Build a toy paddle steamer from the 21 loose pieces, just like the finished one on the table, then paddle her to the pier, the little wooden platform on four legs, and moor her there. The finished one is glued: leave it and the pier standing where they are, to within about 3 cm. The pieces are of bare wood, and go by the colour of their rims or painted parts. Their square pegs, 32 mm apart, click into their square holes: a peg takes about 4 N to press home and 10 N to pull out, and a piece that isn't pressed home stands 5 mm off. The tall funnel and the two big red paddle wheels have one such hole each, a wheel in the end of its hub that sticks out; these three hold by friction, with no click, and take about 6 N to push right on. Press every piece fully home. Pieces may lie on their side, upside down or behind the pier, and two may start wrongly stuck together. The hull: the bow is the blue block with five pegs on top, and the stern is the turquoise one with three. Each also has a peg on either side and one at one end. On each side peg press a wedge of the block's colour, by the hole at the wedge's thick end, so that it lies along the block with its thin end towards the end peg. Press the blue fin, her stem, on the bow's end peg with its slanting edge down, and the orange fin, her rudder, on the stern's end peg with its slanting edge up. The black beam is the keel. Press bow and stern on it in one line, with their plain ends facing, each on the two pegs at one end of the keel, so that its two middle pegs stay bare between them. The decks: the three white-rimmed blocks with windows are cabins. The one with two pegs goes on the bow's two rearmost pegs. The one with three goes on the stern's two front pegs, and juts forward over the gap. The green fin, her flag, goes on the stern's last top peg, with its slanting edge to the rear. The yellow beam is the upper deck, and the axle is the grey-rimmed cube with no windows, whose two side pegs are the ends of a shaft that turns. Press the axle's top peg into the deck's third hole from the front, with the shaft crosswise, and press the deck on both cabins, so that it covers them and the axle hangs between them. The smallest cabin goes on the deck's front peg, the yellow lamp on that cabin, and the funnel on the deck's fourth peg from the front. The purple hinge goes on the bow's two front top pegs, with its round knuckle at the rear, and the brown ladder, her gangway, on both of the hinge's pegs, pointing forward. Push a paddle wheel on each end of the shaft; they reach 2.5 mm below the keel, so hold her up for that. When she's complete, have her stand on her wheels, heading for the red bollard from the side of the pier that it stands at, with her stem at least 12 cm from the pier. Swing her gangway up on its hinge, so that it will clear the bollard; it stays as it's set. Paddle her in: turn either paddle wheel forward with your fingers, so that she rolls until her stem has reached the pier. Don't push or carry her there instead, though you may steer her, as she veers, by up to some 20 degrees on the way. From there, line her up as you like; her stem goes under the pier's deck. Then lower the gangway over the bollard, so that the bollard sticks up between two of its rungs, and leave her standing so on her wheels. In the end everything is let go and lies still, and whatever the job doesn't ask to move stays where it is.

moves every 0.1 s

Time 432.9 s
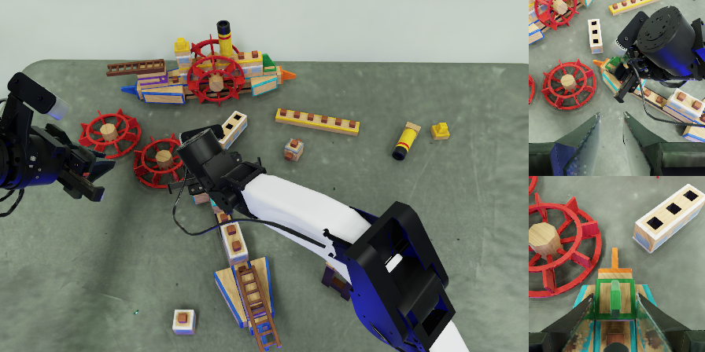C553 R478664371477569568595500531031 L452613337544571555579499438017

R499495501
R499494501
R499494501
R499494501
R499494501
R499494501
R499494501
R499495501
R499495501
R499496501
R499496501
R498496501
R498496501
R499497501
R499497501
R498497501
R498497501
R499497501
R499498501
R499498501
R499498501
R499498501
R499498501
R499498501
R499498501
R499498501
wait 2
R500499501501500500516
R499499501501500500516
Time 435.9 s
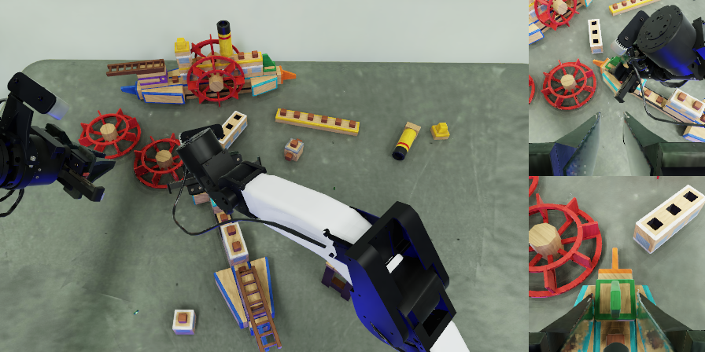C553 R478663372477569569595500532038 L452613337544571555579499438017

R500499501500500500513
R502504498
R503507497
R503506498
R502504499
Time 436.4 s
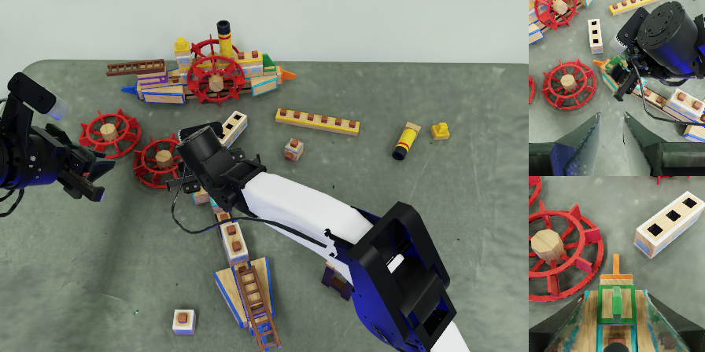C553 R478662372477568569595501532045 L452613337544571555579499438017

R503496492 L502501508500500500540
R505488486 L504503516500499500540
R510479482500499500500 L506506525500498500526
R514474482499498500500 L508507531500498500508
R524479488497494500500 L509509534
